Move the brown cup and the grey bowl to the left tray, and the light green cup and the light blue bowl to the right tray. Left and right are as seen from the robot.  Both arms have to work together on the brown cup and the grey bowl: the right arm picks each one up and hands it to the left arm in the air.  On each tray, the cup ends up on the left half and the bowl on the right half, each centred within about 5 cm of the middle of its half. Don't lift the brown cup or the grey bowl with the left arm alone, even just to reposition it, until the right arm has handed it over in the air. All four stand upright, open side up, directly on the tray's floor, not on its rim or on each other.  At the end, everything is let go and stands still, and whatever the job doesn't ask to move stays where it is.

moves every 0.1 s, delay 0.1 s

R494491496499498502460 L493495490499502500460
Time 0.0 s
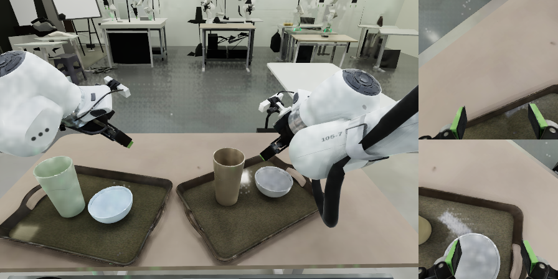C533 R551606396480582554578480559087e601506265 L436597397519581556584516448087e385507260

R488481492497496504460 L485489479498504500460
R477468484494493509460 L474481462497507500460
R471463480492490512461 L470479454496510500460
R463471475492488514471 L466484449494512500470
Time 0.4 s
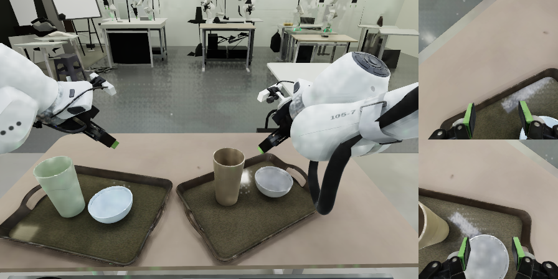C533 R544597392470582548575489565059e607507262 L428592387522583552579515441059e377512248

R460480473492489513481 L465488448493513500480
R465493477495492509490 L465496449494512501491
R473498483497495506500 L465501450495511501500
R489502492499498502500 L471505460497507501500
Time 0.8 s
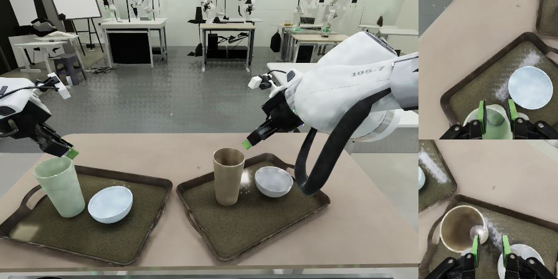C533 R529590382451580535566507575034e617509262 L414588366530587539568510427034e363529225

R497501498 L478503469499505500500
R502499502 L490502486
R501499501 L497502496
L501501502
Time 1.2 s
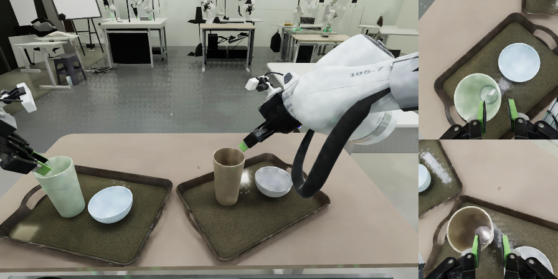C533 R527590380450580534565508576034e618509262 L406589355532588536563509423035e362542214

hold
hold
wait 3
R495508503 L502509500
R490515506500501501500 L505518499499499500500
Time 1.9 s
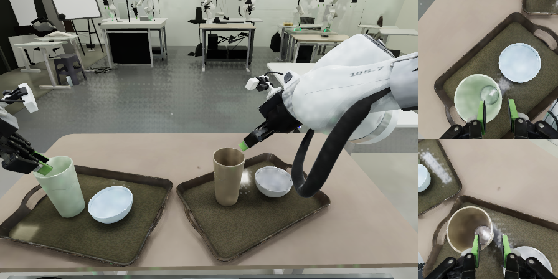C533 R528590381450580534565508576034e617509263 L407589356532588536563509423035e362541214

R486522510 L507525503
R485522511 L507524508
R488517509 L506518509
R490512507 L505514506
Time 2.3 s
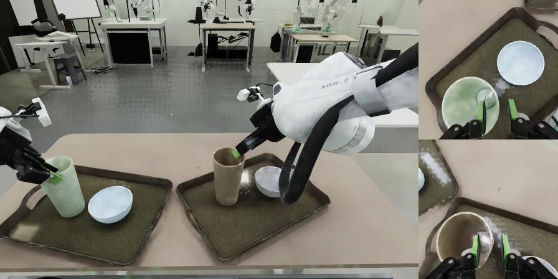C533 R523598383450580534565509575034e613507270 L409597357531588535564508423035e362539216

R495506504500500500465 L502506503500500500465
R498502502500500500465 L500503501500500500465
R499500501500500500468 L500501501500500500467
R499501500500500500478 L500501501500500500477
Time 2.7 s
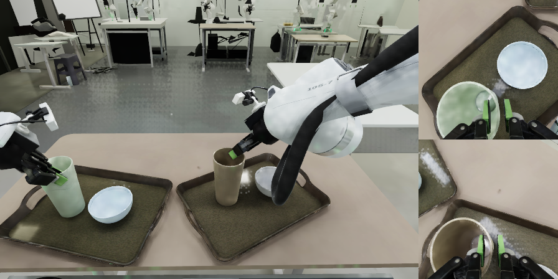C533 R521601385450580534565508575016e610506274 L410601358531588535564508423017e362536219

R499502500500500500488 L500501501500500500487
R499502500500500500493 L500502501500500500494
R499493500500500500493 L500493501500500500494
R499485500500500500493 L500484500500500500494
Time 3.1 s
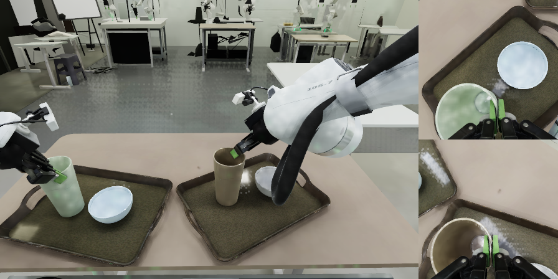C533 R521601385450580534565508575007e611507274 L410601358531588535564508423005e362536219

R499468500 L500468500
R500459499 L501459498
R501460499 L501460498
R501467499 L501466498
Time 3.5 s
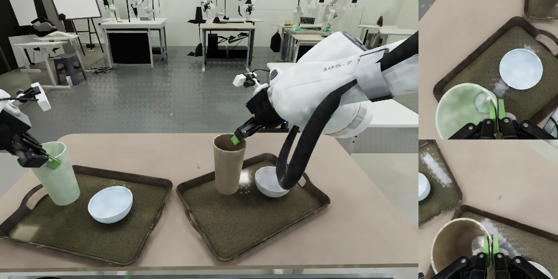C533 R521587385450579534565508576007e613507269 L410588359531588536564509423005e361537218

R500484500 L501482499
R499495500 L501494499
R499502500 L501502500
R499501500
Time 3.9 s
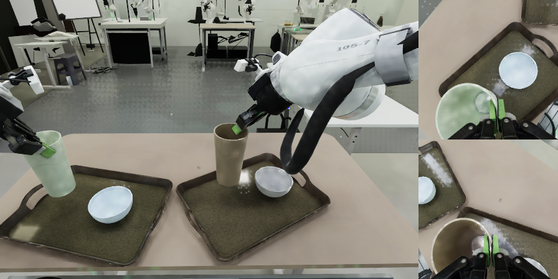C533 R521581385450580534565509576007e614508266 L410581358531588535564508423005e361537219

hold
hold
hold
hold
hold
